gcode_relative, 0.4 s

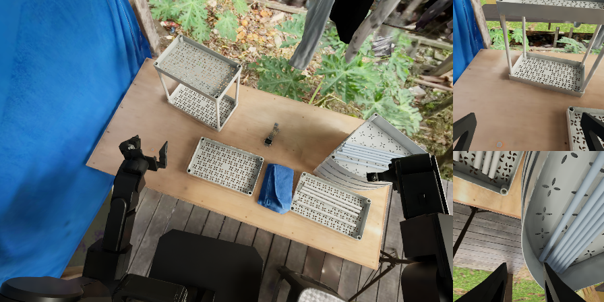R 483 -572 236, 14 -25 -96, 97 24 8, 35. L 445 227 239, 94 0 -35, -1 -100 -2, 99. Camera 191 -90 1026, 33 8 -94, 21 -98 -1

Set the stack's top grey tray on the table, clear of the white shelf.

T1 G91 G1 X4.2 Y-13.3 Z-3.0 A-2.9 B2.2 C2.9 S34.8
